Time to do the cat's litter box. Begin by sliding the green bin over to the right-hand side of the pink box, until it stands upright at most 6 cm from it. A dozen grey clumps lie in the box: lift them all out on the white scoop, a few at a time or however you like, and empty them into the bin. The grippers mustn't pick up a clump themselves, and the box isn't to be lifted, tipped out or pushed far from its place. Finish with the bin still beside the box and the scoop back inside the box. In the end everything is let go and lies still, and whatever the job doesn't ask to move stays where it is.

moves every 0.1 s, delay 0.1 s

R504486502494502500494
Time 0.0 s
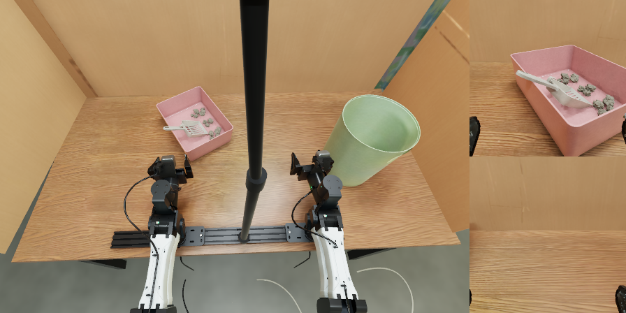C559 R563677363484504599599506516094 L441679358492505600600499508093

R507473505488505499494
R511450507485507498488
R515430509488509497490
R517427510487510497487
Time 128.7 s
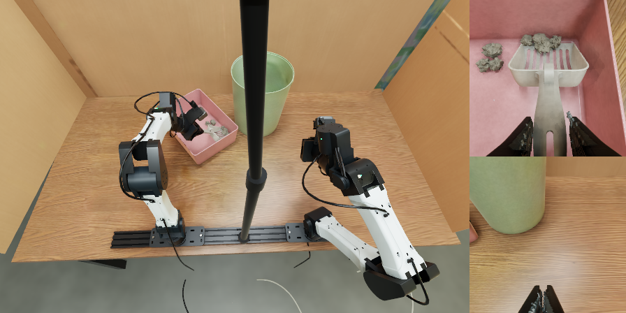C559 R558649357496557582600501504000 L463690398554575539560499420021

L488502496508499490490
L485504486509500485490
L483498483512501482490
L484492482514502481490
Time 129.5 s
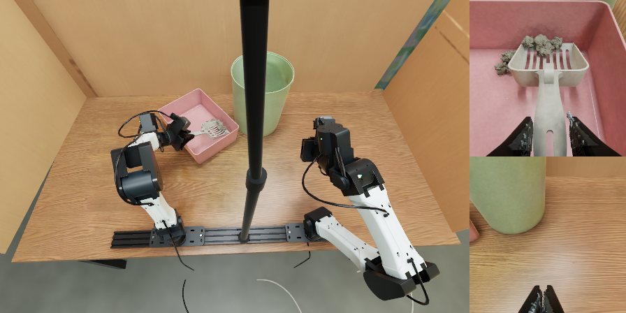C559 R558649357496557582600501504000 L452694395568547556563500422021

L486467490515504480490
L489469489511504480490
L495478490506504485490
L500488490500504489490
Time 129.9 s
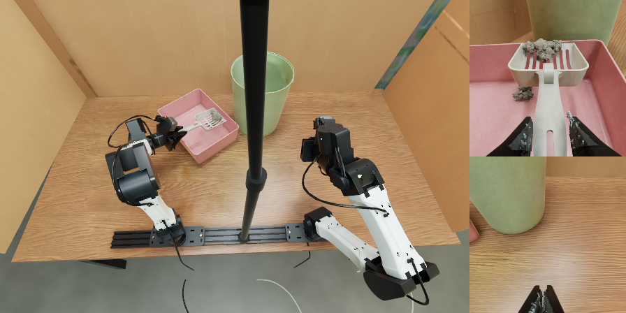C559 R558649357496557582600501504000 L446686395575525561562505422021

L502494492498503493490
L500496494499501495490
L498497496500500497490
L498498496
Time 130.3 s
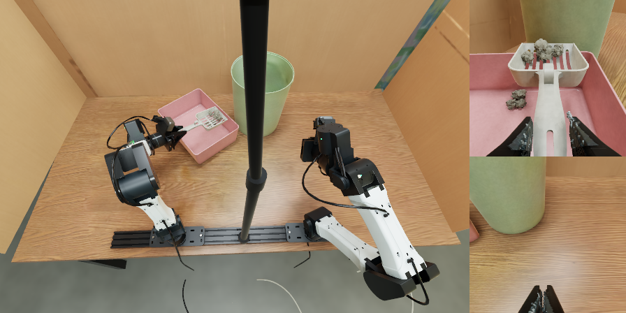C559 R558649357496557582600501504000 L447684393578520559560501420021

L498498497
L499498498
L499498499
L499498499
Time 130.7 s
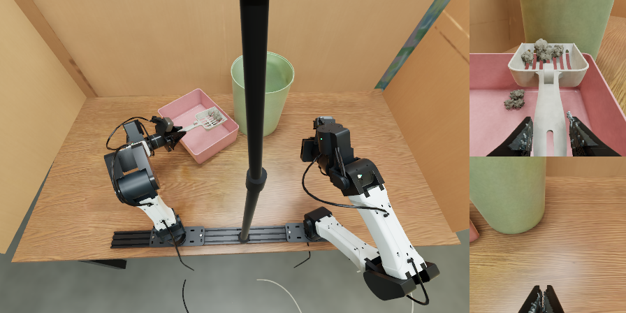C559 R558649357496557582600501504000 L446684393578519559560499420021

L500498500
hold
L500498500
L500498500
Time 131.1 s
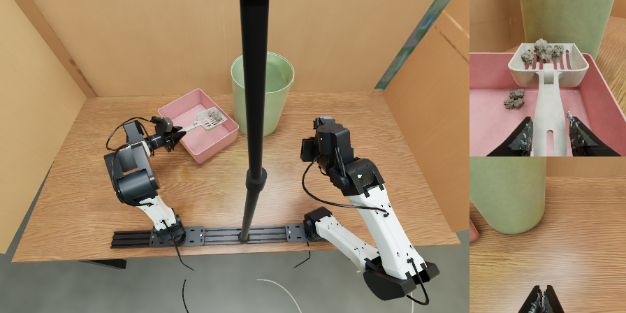C559 R558649357496557582600501504000 L446684393578519559561499420021

hold
hold
hold
hold
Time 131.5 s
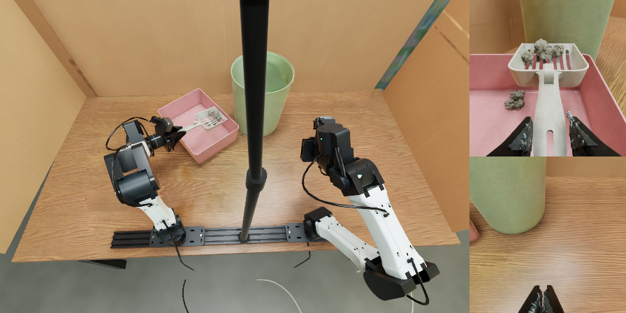C559 R558649357496557582600501504000 L446683392578519559561499420021

hold
L500490500502498498490
L500480500503495495490
L500467500502491490490
L500462499498489485490
L500455500493490484490
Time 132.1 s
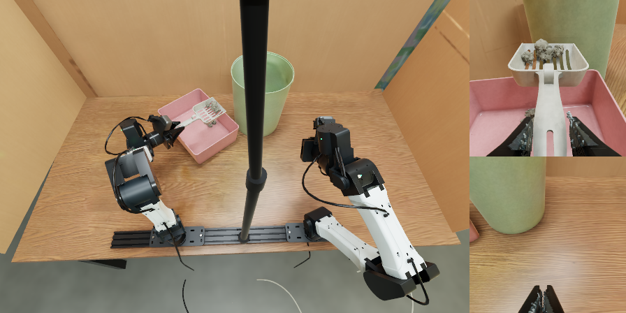C559 R558649357496557582600501504000 L446674393575509565564513424021

L499450502489490485490
L498440505491491491490
L496428509495493496490
L499421512500494501490
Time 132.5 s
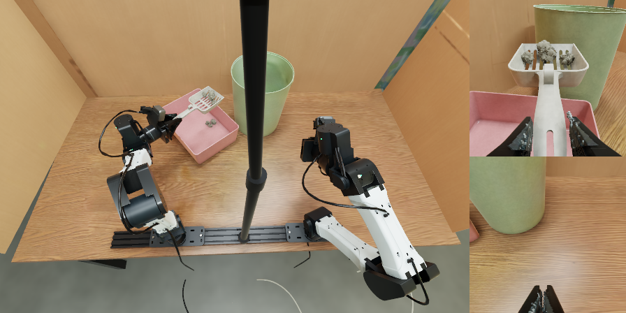C559 R558649357496557582600501504000 L446658391571506570570496429021

L504421512501495504490
L522434518501497505490
L537443524502499507490
L542464526501500507490
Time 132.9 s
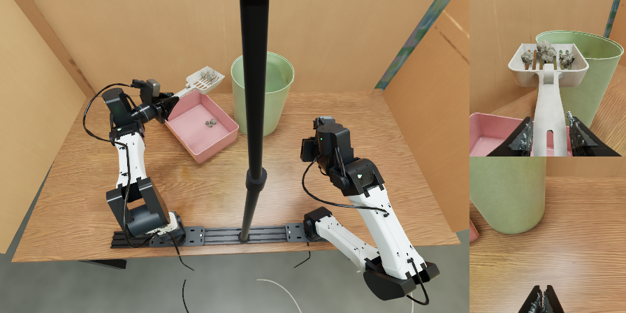C559 R558649357496557582600501504000 L450635393571509570570493429021

L537481529500499507490
L533497532498498506490
L522503529498497505490
L524501527498497505490
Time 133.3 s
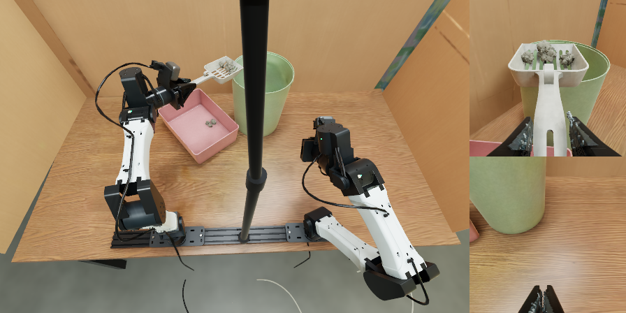C559 R558649357496557582600501504000 L465627398574513566567496426021

L529498527498498506490
L537496529498500506490
L527498526500499506490
L527499526499499506490
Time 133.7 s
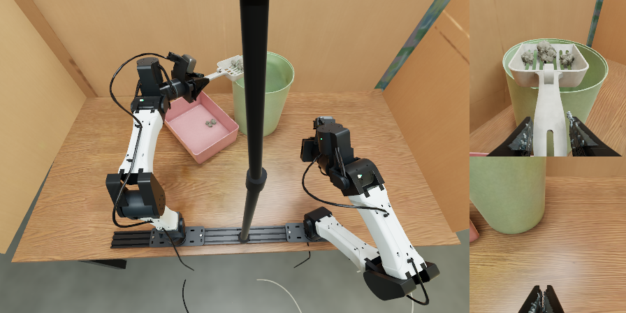C559 R558649357496557582600501504000 L475626403575518563565495424021

L530500526498500507490
L535498526498501507490
L529500524499500507490
L524500523500500506490
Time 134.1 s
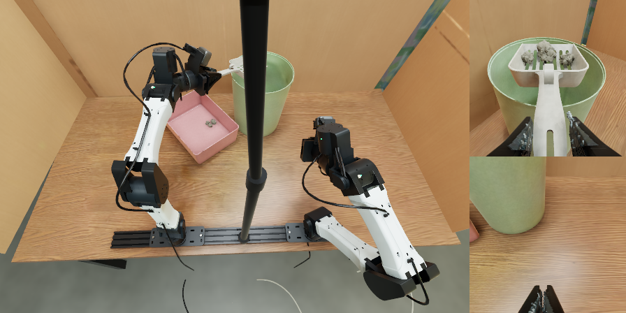C559 R558649357496557582600501504000 L485625408577525559562495422021

L520501521500500506490
L519501519500500505490
L517503516500500505490
L514503515501499504490
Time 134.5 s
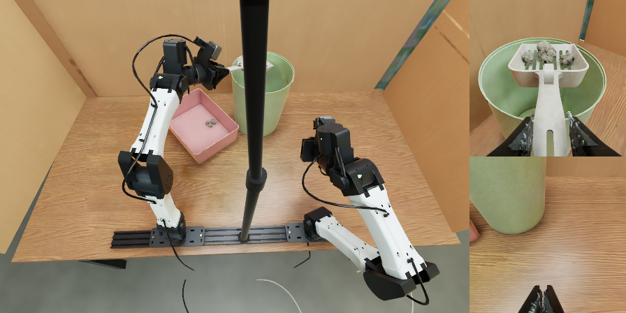C559 R558649357496557582600501504000 L491624411577529557561495421021

L513503514501499504490
L513504514500500504490
L513504514500500504490
L513505514500500504490
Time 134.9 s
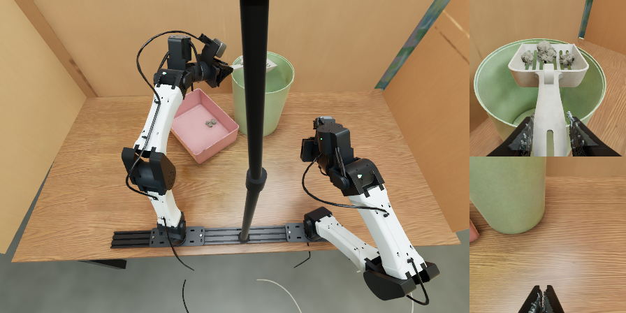C559 R558649357496557582600501504000 L494624413577531556560496420021

L511505512500500503490
L509505511484492490490
L507506510467485478490
L506506510452479467490
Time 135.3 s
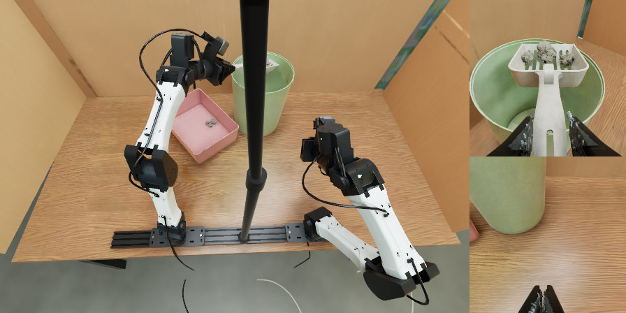C559 R558649357496557582600501504000 L496624414577532556562483424021

L506506510445476462490
L506506510441474459490
L506506509439474458490
L506506509438473457490
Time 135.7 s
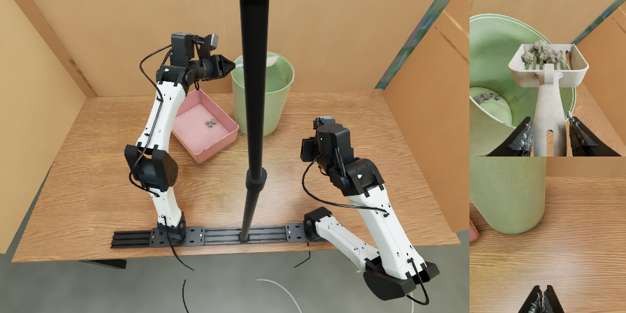C559 R558649357496557582600501504000 L495623414576532556560433456021

L506506510438473457490
L506506510438473456490
L506507510438473456490
L505507510438473456490
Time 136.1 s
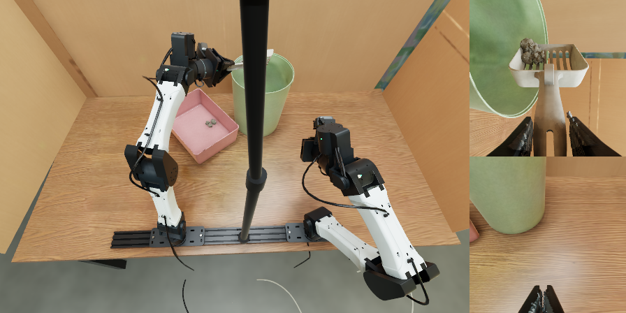C559 R558649357496557582600501504000 L495623414576532557527405518021

L505507510438473456490
L505508510455480469490
L505508510471487481490
L505508510485493491490
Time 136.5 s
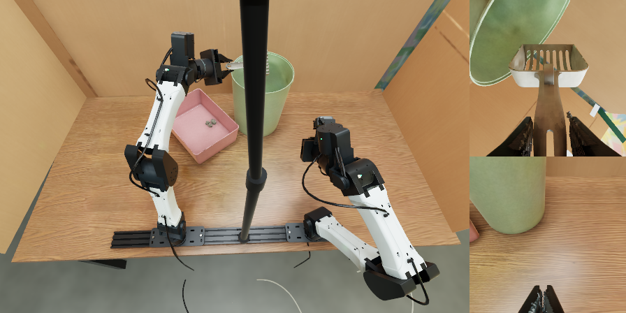C559 R558649357496557582600501504000 L495623414575533558481428566021

L505509510492496497490
L505509510495497499490
L505508510497498500490
L504508508
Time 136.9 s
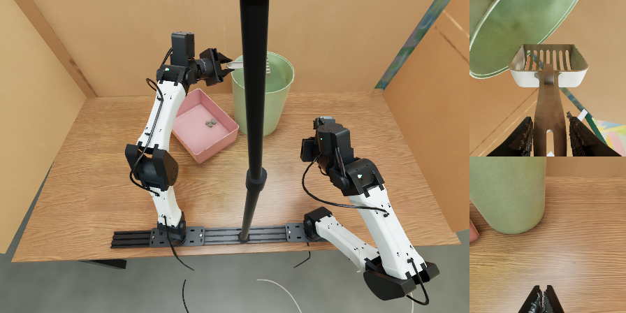C559 R558649357496557582600501504000 L496624415575533558477432570021

L503504505
L501500502
L501498501
hold
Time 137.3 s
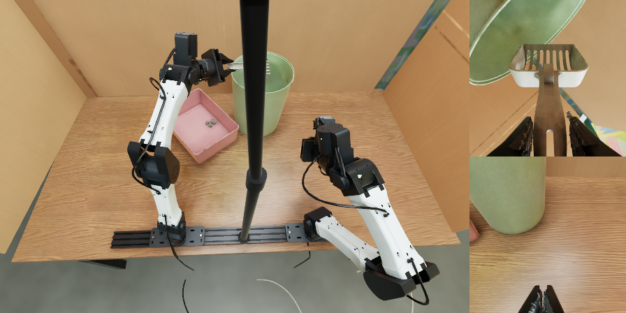C559 R558649357496557582600501504000 L496626417574534558476433570021

hold
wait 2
L500501500517507513490
L500500500534515525490
L500500500548521536490
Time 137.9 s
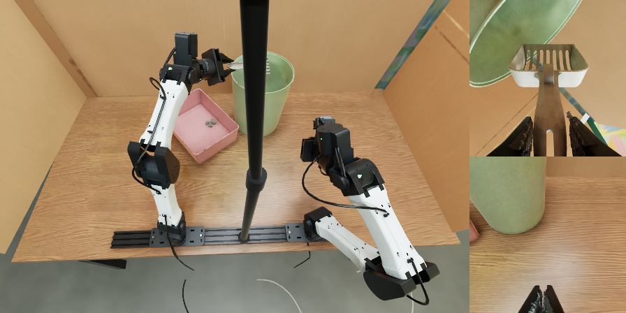C559 R558649357496557582600501504000 L496626417574534558481427566021

L500500499555524541490
L500500499559525543490
L500500499561526544490
L500501499561526545490
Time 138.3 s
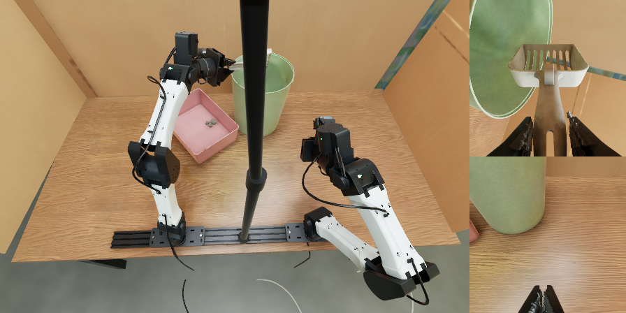C559 R558649357496557582600501504000 L497625417574533558524406523021

L500502498562526546490
L500502498562527546490
L500502498562527546490
L484502498547519536490
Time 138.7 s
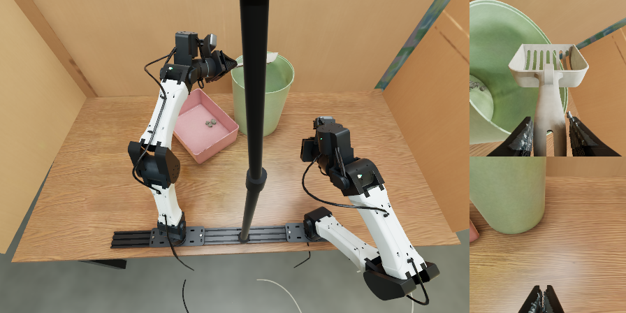C559 R558649357496557582600501504000 L497624417575532558560430461021

L469502497532512525490
L467502495519507515490
L458500494513503511490
L456494489511503508490
